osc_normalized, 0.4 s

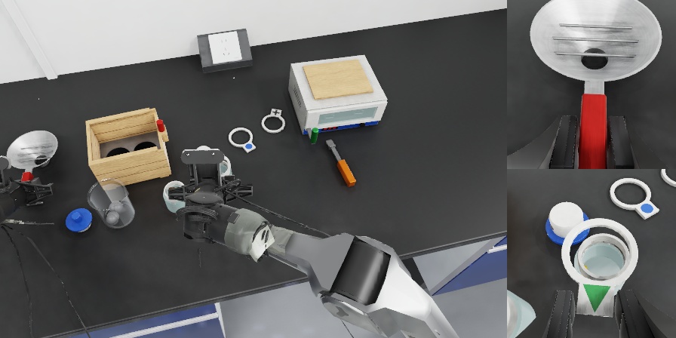R 470 15 80, 71 -15 -68, -17 -98 3, 25. L 582 417 46, 78 -6 -62, -7 -100 0, 16. Camera 18 34 778, 55 -13 -82, -23 -97 0

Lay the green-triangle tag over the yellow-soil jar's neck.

[0.012, -0.032, -0.016, 0.000, 0.010, -0.002, 0.74, 0.000, 0.000, 0.000, 0.000, 0.000, 0.000, 1.00]
